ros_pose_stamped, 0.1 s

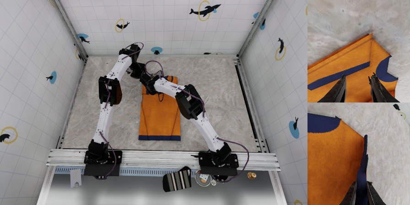R 457 -57 53, 61 -55 -57, 2 -71 70, 11. L 510 112 59, 9 -35 -93, 89 -40 23, 28. Camera -184 -4 949, 49 4 -87, 3 -100 -3
right_pose: {position: {x: 0.4571, y: -0.0575, z: 0.0526}, orientation: {x: 0.876, y: 0.134, z: 0.296, w: 0.357}}
right_gripper: {position: 0.0114}
left_pose: {position: {x: 0.5102, y: 0.1124, z: 0.0591}, orientation: {x: 0.834, y: 0.521, z: -0.057, w: 0.173}}
left_gripper: {position: 0.0281}

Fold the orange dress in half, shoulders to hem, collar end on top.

right_pose: {position: {x: 0.4563, y: -0.0588, z: 0.0511}, orientation: {x: 0.875, y: 0.136, z: 0.293, w: 0.360}}
right_gripper: {position: 0.0000}
left_pose: {position: {x: 0.5119, y: 0.1117, z: 0.0632}, orientation: {x: 0.835, y: 0.518, z: -0.050, w: 0.178}}
left_gripper: {position: 0.0286}
